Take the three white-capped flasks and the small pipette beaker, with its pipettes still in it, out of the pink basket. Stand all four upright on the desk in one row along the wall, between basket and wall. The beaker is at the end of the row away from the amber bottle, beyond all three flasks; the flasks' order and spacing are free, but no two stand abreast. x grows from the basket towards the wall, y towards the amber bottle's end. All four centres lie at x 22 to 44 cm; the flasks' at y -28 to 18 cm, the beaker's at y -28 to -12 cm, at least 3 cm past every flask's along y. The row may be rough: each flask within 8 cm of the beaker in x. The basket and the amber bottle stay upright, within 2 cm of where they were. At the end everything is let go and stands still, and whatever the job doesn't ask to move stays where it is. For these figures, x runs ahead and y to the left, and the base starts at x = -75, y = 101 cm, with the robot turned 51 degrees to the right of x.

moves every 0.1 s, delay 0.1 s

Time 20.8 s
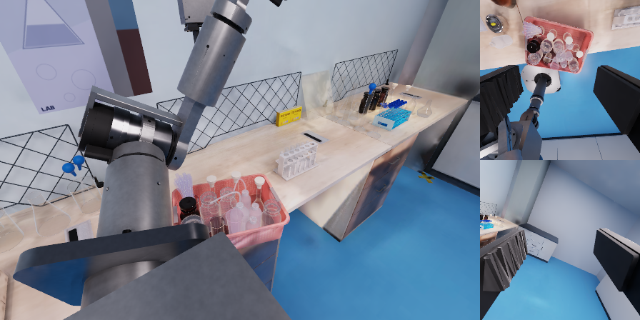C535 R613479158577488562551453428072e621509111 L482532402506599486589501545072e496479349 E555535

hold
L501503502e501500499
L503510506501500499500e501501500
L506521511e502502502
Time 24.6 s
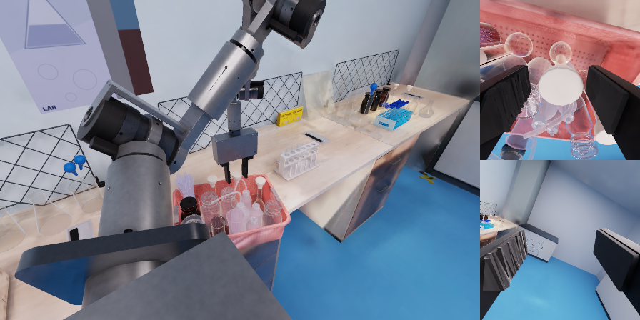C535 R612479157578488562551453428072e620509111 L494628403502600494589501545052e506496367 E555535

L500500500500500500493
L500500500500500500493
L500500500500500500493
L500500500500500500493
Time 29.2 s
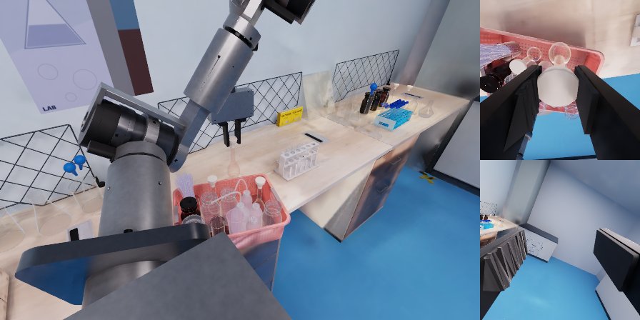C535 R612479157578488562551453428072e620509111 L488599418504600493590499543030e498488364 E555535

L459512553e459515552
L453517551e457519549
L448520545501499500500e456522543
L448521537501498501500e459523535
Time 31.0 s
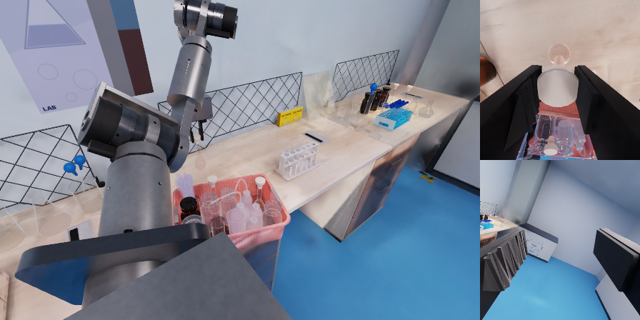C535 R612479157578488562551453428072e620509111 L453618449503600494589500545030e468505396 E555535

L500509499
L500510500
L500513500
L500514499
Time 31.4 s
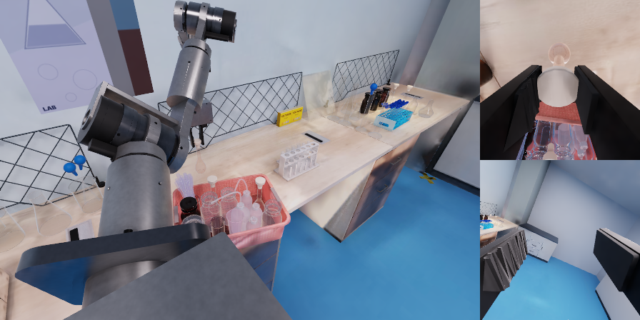C535 R612479157578488562551453428072e620509111 L453623449503600494589500545030e467508397 E555535

L500514499
L500512500
L500509500
L500507500
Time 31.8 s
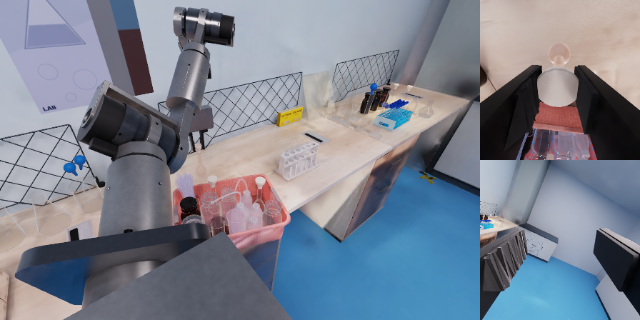C535 R612479157578488562551453428072e620509111 L453628449503600494589500545030e467510399 E555535

L500503499500500501527
L500501500500500501527
L500500500500500500508
hold
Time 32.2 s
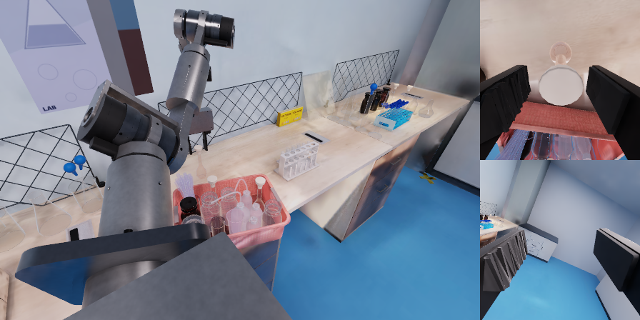C535 R612479157578488562551453428072e620509111 L453629449502600493589501545057e467510399 E555535

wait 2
L500494500
L500488500
L500485501
L500485501
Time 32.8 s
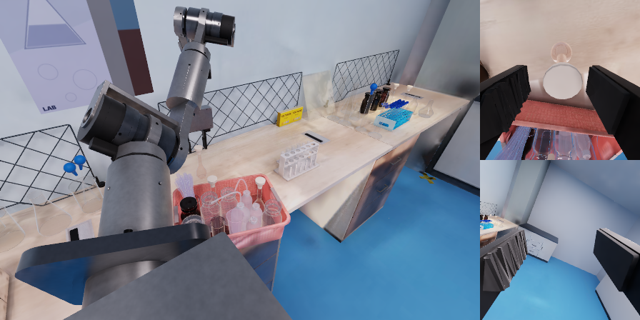C535 R612479157578488562551453428072e620509111 L452624449502600493589501545057e467509398 E555535

L500486500
L500486500
L501485501
L501485501
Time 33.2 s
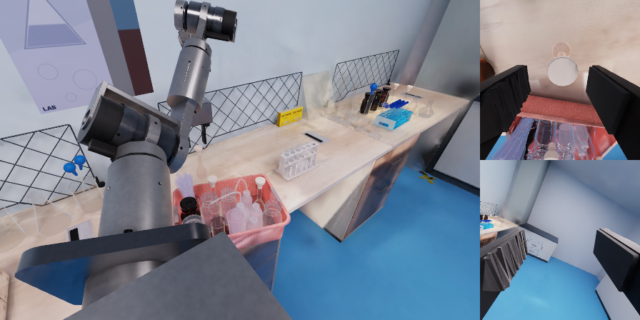C535 R612479157578488562551453428072e620509111 L452618449502600493589501545057e468506396 E555535

L500492500
L500498500
hold
hold
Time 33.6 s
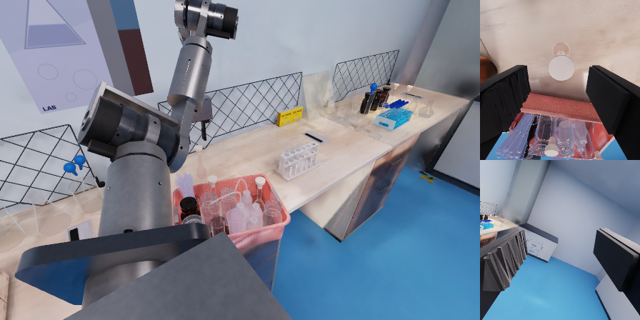C535 R612479157578488562551453428072e620509111 L453617449502600493589501545057e470504394 E555535

hold
L509499499e503497498
L532498494501499497500e511491493
L561496485501500495500e522483485
L582494473500501495500e531477477
L593493458500501495500e537474469
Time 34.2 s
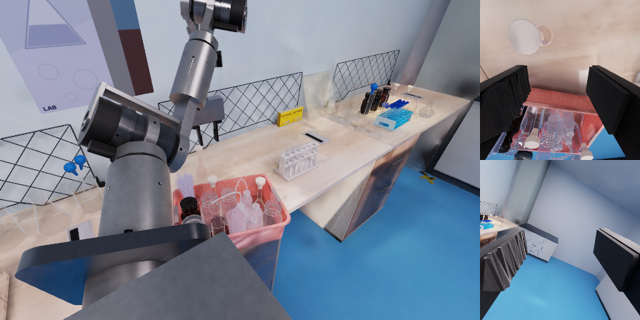C535 R612479157578488562551453428072e620509111 L475616443507600494589496546057e477499388 E555535

L591494443499501496500e539472461
L579496431499502499500e539474455
L561499426499502502500e536477452
L540501428499501505500e531482453
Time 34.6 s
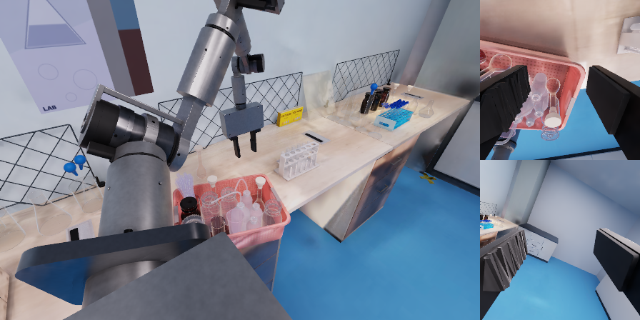C535 R612479157578488562551453428072e620509111 L510615412508599493589496546057e493488370 E555535

L521503439500501506500e525487457
L509503454501501505500e518491466
L502502473501500503500e511495479
L500501490e504498491
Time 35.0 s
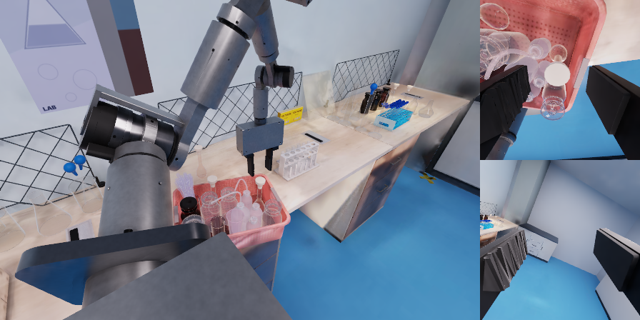C535 R612479157578488562551453428072e620509111 L513616395502600494589501546057e501485359 E555535

hold
hold
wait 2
L501505500
L501511500
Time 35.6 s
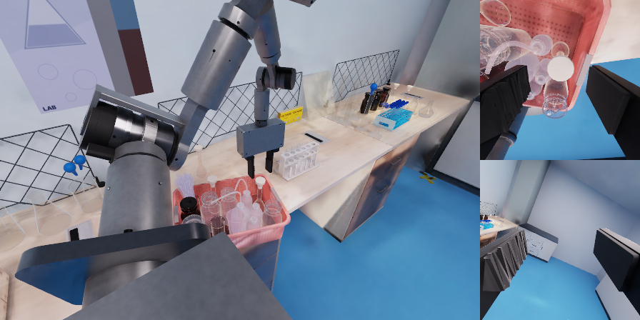C535 R612479157578488562551453428072e620509111 L514617395503600494589500546057e502485358 E555535

L501514499
L501515499
L501515499
L500514499e511511503
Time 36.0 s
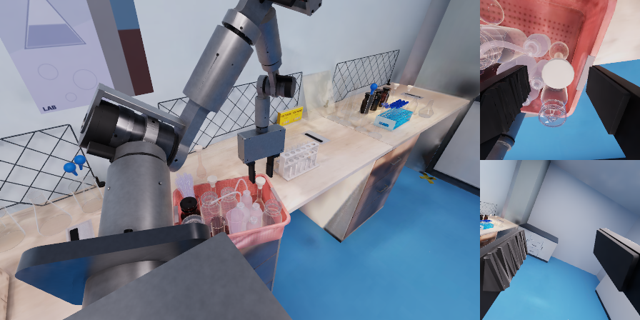C535 R612479157578488562551453428072e620509111 L514623395503600494589500546057e504488360 E555535

L500514499e512511502
L500513500
L500507500500500501495
L500502500500501501495
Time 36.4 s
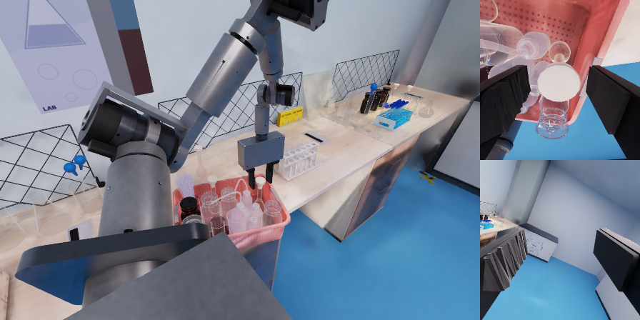C535 R612479157578488562551453428072e620509111 L514628395502600494589501546054e507492362 E555535

L500500500500500500493
L500500500500500500493
L500500500500500500493
L500500500500500500493
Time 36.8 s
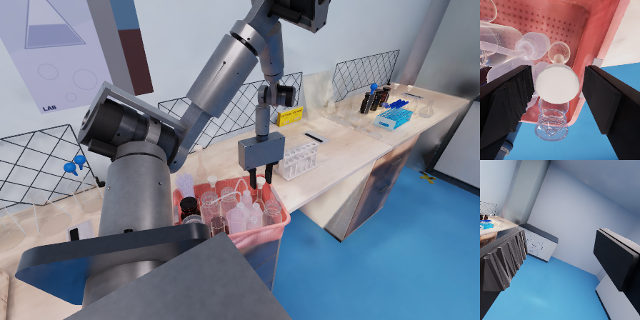C535 R612479157578488562551453428072e620509111 L514628395502600494589501545046e508492362 E555535

L500500500500500500493
L500500500500500500493
L500500500500500500493
L500500500500500500493
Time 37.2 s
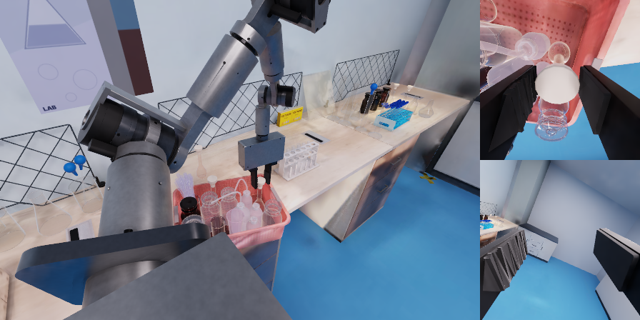C535 R612479157578488562551453428072e620509111 L514628395502600494589501545038e508492362 E555535

L500500500500500500493
L500500500500500500493
L500500500500500500493
L500500500500500500493
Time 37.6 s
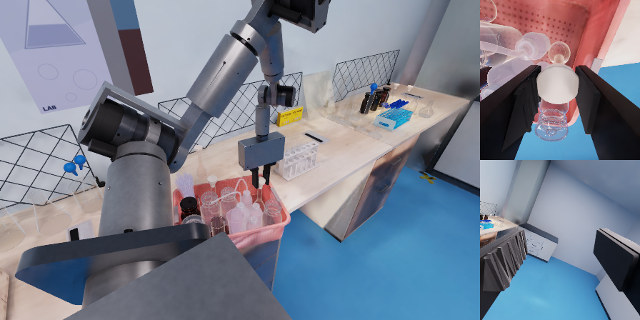C535 R612479157578488562551453428072e620509111 L514628395502600494589501545030e508492362 E555535

L501500500500500500493
L500500500500500500495
L500500500500500500495
L501493500500500500506
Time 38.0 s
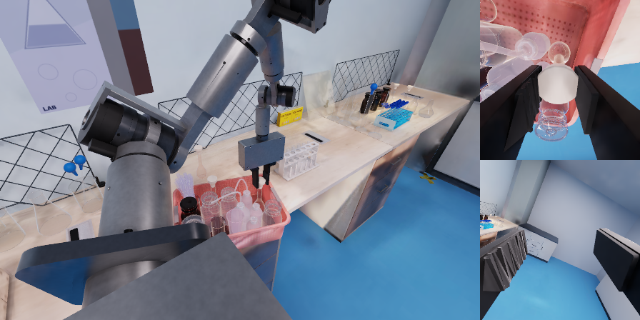C535 R612479157578488562551453428072e620509111 L514628395502600494589501545029e507492361 E555535

L500487500
L500486501
L501486501
L501485500
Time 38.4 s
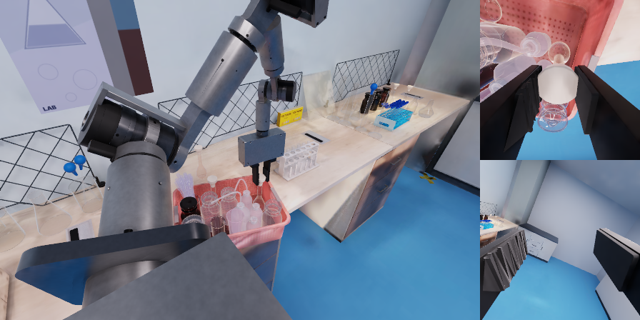C535 R612479157578488562551453428072e620509111 L514623395502600494589501546029e506489359 E555535

L501485500
L501487501
L500487501
L500486500e502496487
